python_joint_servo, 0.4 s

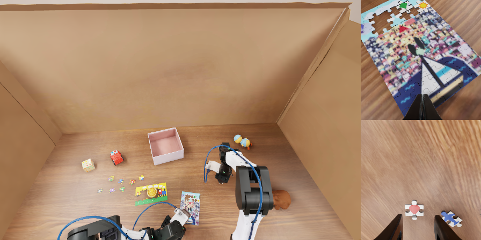R joints -4 111 70 -49 0 -62, 337 -273 30, 0 0 -100, 85 -53 0, 30. L joints -72 95 20 28 -20 -18, 151 -41 15, 51 -51 -69, -71 -70 -1, 2. Camera -47 -32 909, 70 -3 -72, -6 -100 -1
right.servo_j([-0.066, 1.940, 1.228, -0.860, -0.002, -1.088])
right.gripper.move(0.030)
left.servo_j([-1.258, 1.651, 0.345, 0.487, -0.342, -0.321])
left.gripper.move(0.002)

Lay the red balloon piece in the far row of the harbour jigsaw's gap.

right.servo_j([-0.068, 1.954, 1.194, -0.825, 0.000, -1.089])
right.gripper.move(0.031)
left.servo_j([-1.260, 1.649, 0.360, 0.446, -0.342, -0.324])
left.gripper.move(0.003)
